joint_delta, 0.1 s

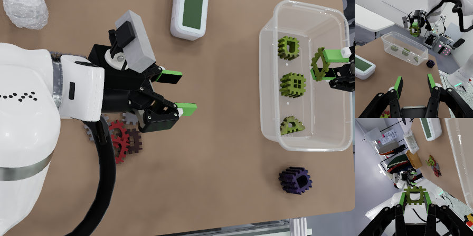R joints 116 -29 -119 -111 54 106 -3, 588 -267 231, 0 97 -25, -43 -23 -87, 47. L joints 12 16 -34 -119 -88 122 102, 534 -3 188, 1 -97 -25, -86 -14 50, 63. Camera 446 214 721, 8 -36 -93, -2 -93 36

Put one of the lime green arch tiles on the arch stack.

R532488477561428504537460 L488487512508569535440499
